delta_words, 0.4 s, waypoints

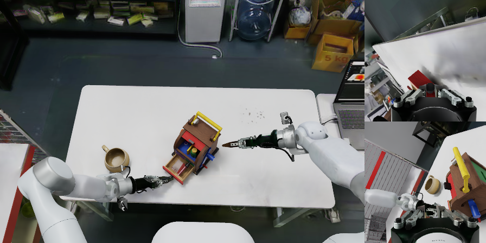R 142 1053 447, -92 40 6, 38 82 43, 24. L -76 1307 398, 85 44 29, -52 71 47, 17. Camera 1338, -2 89 46, 100 2 0

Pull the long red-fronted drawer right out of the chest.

R right 0 open 1 L left 3 up 1 near 4 tipaway 0 close 17
